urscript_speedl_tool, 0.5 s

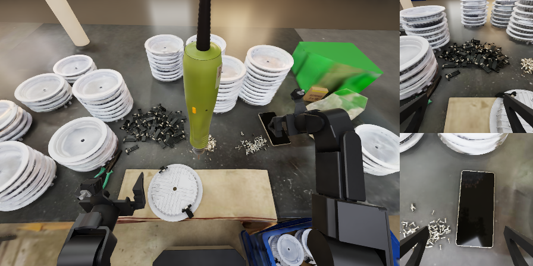R 318 442 320, -10 84 53, 98 -2 22, 99. L -203 414 115, -2 35 94, 100 3 0, 99. Camera 534, 2 85 53, 100 -2 0

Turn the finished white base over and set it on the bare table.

speedl(in_tool([-0.150, -0.219, -0.120, 0.22, 0.16, -0.24]), a=5) # right
rq_move(62) # right
speedl(in_tool([0.000, 0.000, 0.000, 0.00, 0.00, 0.00]), a=5) # left
rq_move(3) # left
